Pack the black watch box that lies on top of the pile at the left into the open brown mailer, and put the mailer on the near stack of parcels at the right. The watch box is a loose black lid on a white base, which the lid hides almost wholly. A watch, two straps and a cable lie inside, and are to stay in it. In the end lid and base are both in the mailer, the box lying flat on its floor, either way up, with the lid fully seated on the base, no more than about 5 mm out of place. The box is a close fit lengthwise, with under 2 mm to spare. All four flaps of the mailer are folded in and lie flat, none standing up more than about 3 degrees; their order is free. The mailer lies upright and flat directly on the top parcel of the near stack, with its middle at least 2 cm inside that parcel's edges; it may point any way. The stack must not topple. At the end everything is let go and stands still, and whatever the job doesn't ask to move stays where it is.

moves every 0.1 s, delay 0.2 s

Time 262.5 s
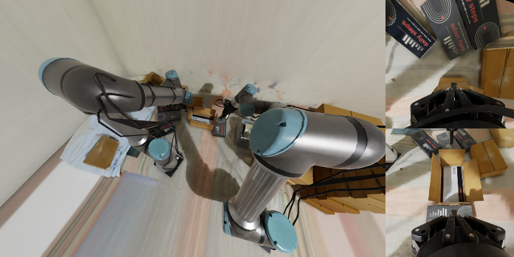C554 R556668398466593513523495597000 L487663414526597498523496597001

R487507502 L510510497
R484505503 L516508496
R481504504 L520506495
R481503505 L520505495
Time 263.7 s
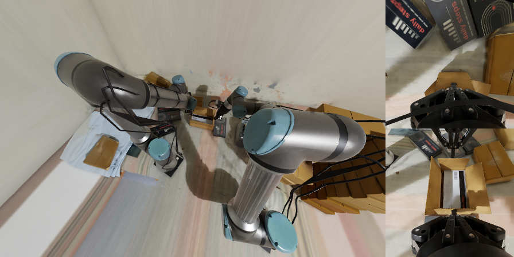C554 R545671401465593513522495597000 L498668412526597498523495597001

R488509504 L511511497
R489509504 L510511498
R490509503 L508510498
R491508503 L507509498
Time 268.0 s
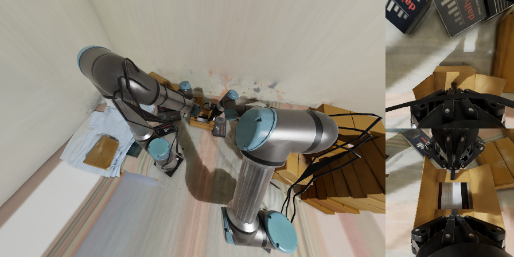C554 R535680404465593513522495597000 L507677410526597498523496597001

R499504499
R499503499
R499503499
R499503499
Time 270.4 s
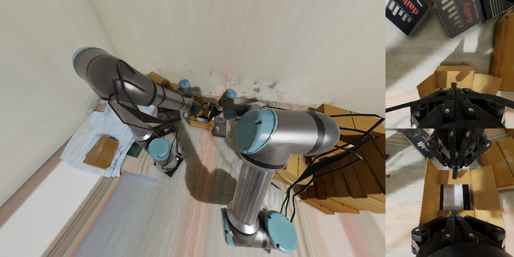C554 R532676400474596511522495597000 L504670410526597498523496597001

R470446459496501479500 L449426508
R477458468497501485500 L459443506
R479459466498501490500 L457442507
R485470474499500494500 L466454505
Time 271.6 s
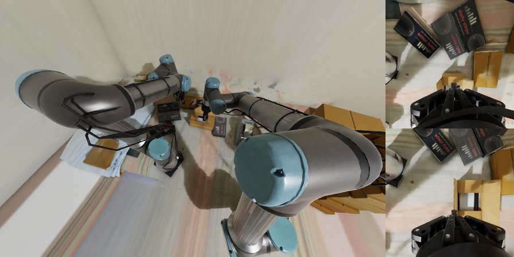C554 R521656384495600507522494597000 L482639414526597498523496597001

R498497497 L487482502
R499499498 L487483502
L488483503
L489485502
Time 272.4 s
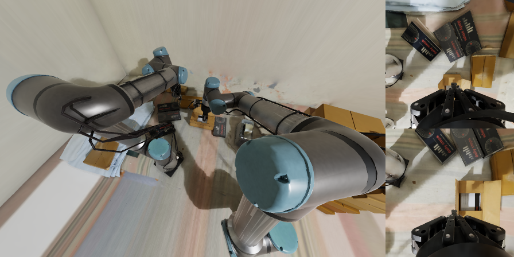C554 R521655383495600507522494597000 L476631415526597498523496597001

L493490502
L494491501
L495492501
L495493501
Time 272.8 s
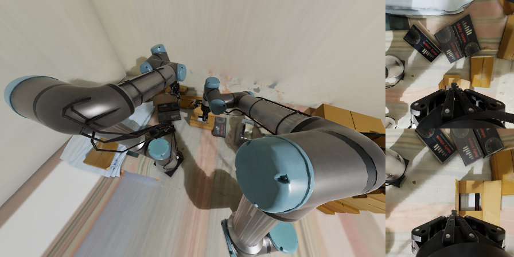C554 R521655383495600507522494597000 L474629416526597498523496597001

L496494501
L496494501
L496495501
L497495501
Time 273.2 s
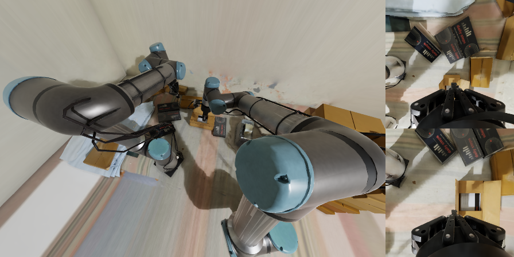C554 R521655383495600507522494597000 L473627416526597498523496597001

L497496501
L497496501
L497496501
L498496501
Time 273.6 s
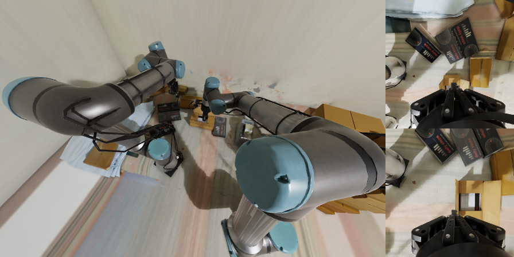C554 R521655383495600507522494597000 L472626416526597498523496597001

L498496501
L498496500
L498497500
L497497500
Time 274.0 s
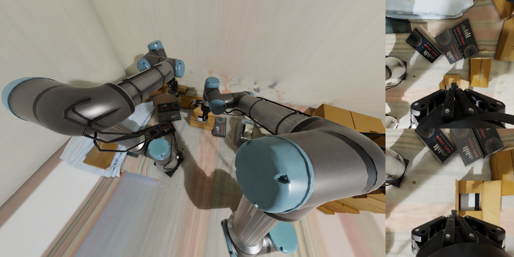C554 R521655383495600507522494597000 L472625416526597498523496597001

L497497501
L497496501
L498497501
L499498501
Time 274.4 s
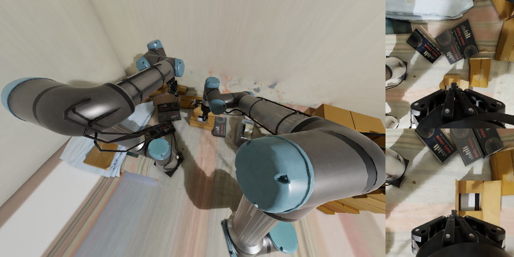C554 R521655383495600507522494597000 L471625416526597498523496597001

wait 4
R498505499
R496511498
R494516496
R492520495
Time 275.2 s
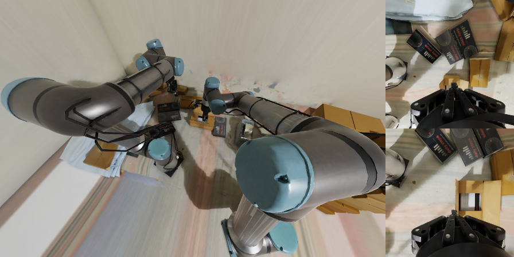C554 R521656383495600507522494597000 L471624416526597498523496597001

R492522494
R492523494
R493521495
R493521496
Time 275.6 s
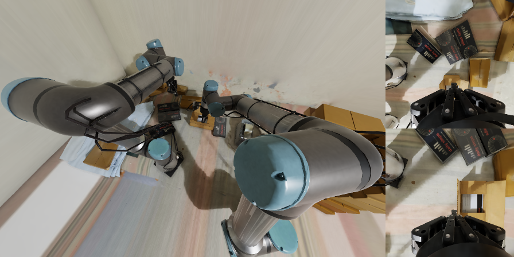C554 R519660382495600507522494597000 L471624416526597498523496597001

R493522498
R493523500
R494524501
R494524502
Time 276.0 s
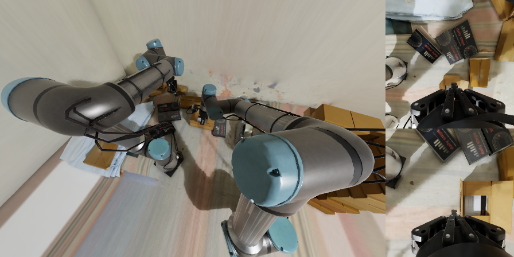C554 R517665381495600507522494597000 L471624416526597498523496597001

R495519501
R498514506
R500509512
R502506517
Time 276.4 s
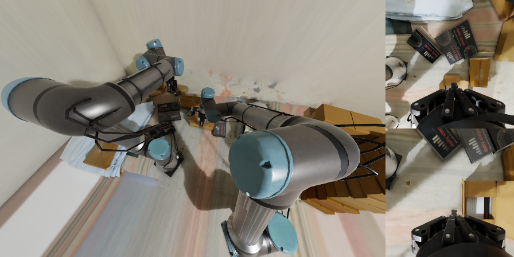C554 R516670382495600507522494597000 L471624416526597498523496597001

R504502522
R505501524
R506501524
R505501523
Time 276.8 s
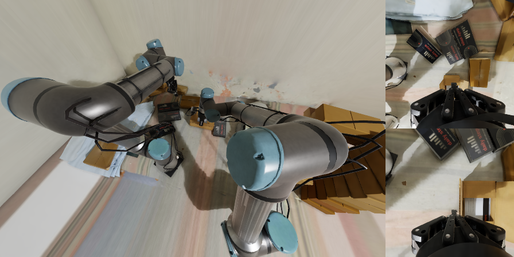C554 R517672386495600507522494597000 L471624416526597498523496597001

R505501521
R504504518
R503506516
R502508514
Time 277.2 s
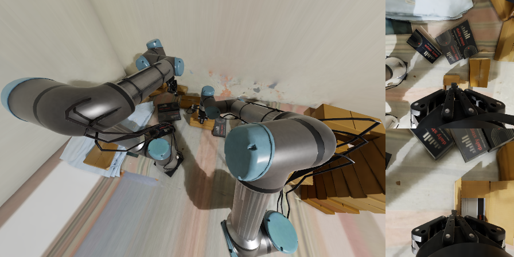C554 R518672391495600507522494597000 L471624416526597498523496597001

R502509512
R502509511
R501509510
R501508509
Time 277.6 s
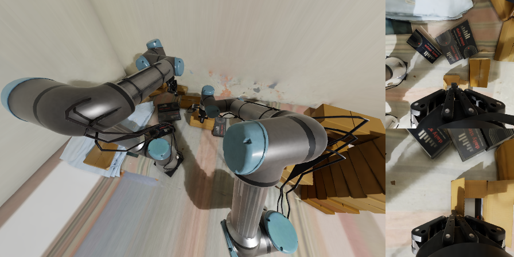C554 R518674394496600507522494597000 L471624416526597498523496597001

R501507508
R501507507
R501506507
R501505506
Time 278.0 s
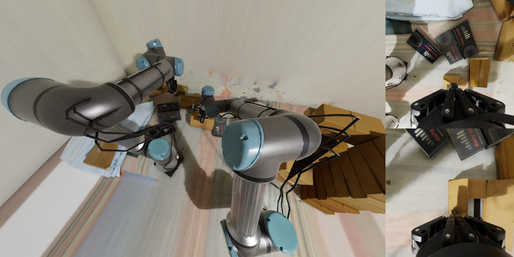C554 R519676396496600507522494597000 L471624416526597498523496597001

R501505506
R500504505
R500504505
R500503504
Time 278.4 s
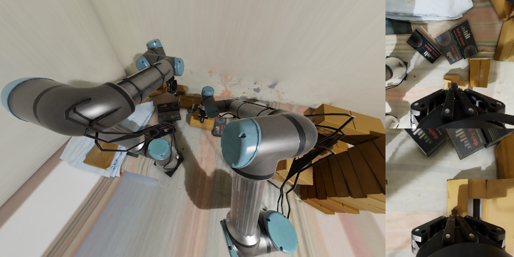C554 R519678397496600507522494597000 L471624416526597498523496597001

R500503504
R500503504
R500503504
R500503504
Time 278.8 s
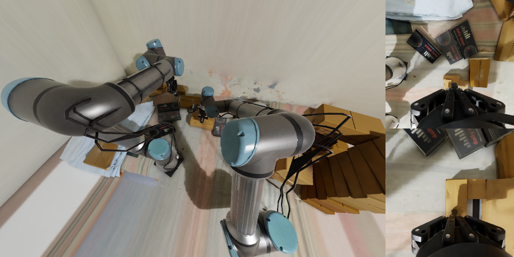C554 R519678398496600507522494597000 L471624416526597498523496597001

R501502504
R501502504
R501502504
R500502503
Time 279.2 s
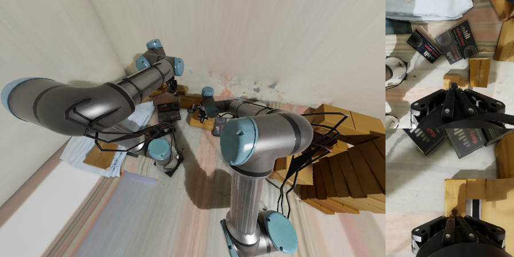C554 R519679399496600507522494597000 L471624416526597498523496597001

R500501502500500500540
R500499502500500500540
R500499501500500500540
R500499501500500500540
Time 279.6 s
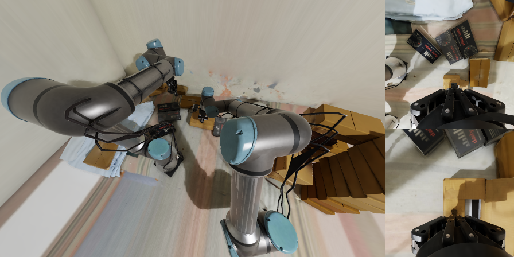C554 R519680400495600507522494597000 L471624416526597498523496597001

R500500500500500500540
R500499500500500500540
R500500500500500500540
R500500500500500500540
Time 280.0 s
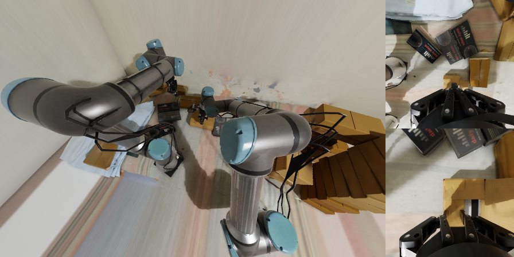C554 R519679400496600507522494597040 L471624416526597498523496597001

R500500500500500500529
R500500500500500500514
hold
hold
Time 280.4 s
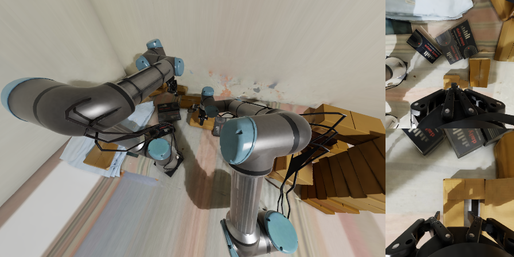C554 R519679400496600507522494597081 L471624416526597498523496597001

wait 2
R495499501
R490499502
R486499503
R483500503
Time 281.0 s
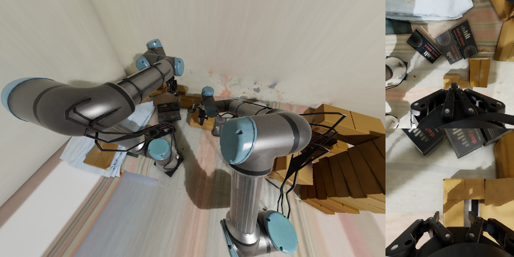C554 R519679400495600507522494597082 L471624416526597498523496597001

R483500504
R484500504
R485500503
R487500503
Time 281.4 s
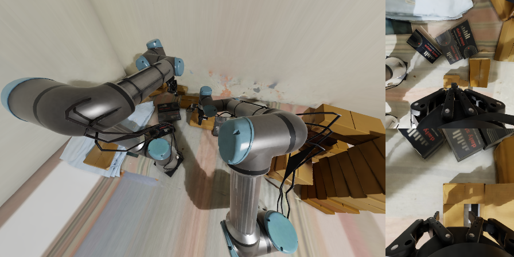C554 R515679401495600507522494597082 L471624416526597498523496597001

R488500502
R489500502
R491500502
R492501502
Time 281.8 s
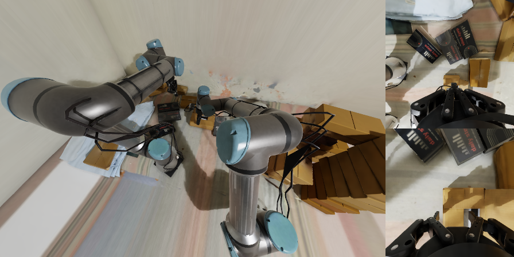C554 R512679402495600507522494597082 L471624416526597498523496597001

R493501501
R493502501
R494502501
R494502501
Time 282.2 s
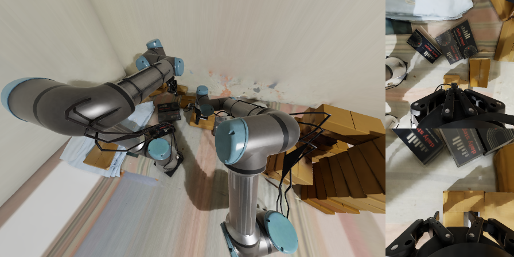C554 R510679402495600507522494597082 L471624416526597498523496597001

R495502501
R495502501
R495502501
R496502501
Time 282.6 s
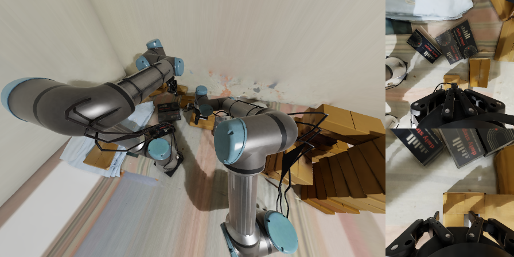C554 R509679402495600507522494597082 L471624416526597498523496597001

R496502501
R496502500
R496502500
R496502500
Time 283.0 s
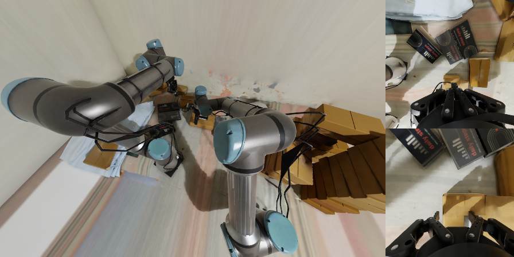C554 R508680403495600507522494597082 L471624416526597498523496597001

R496502501
R495502501
R496501501
R497501500
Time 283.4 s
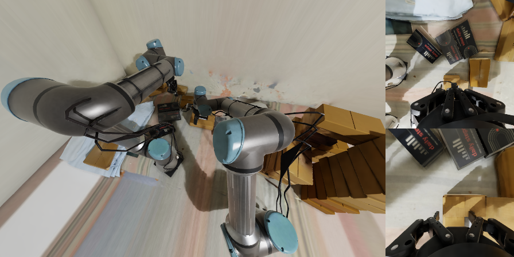C554 R507680403495600507522494597082 L471624416526597498523496597001

R498501500
hold
hold
hold
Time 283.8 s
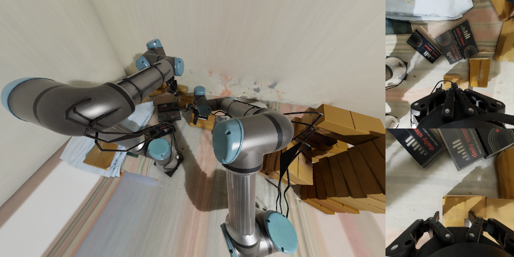C554 R506681403496600507522494597082 L471624416526597498523496597001

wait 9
R499506501
R499507501
R499507501
R499506500
R500505500
R500504499
R500504499
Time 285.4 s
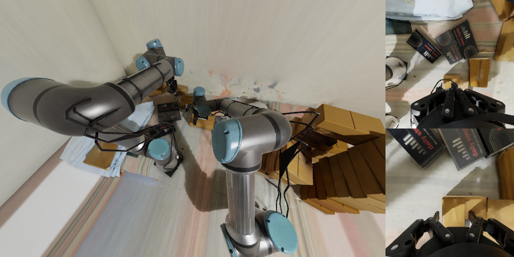C554 R506682403495600507522494597082 L471624416526597498523496597001

R500504499
R500504499
R500504498
R500504498
R500503498
R500503498
R500503498
R500500500
hold
R500499500
R500498499
hold
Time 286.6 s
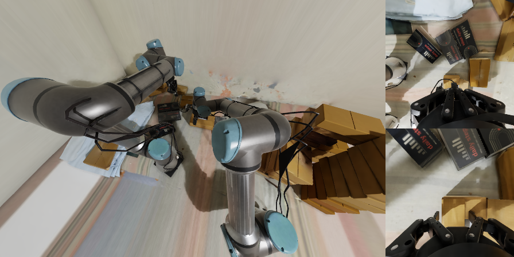C554 R506682404495600507522494597083 L471624416526597498523496597001

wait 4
R504496499
R507492498
R512493497
R516496496
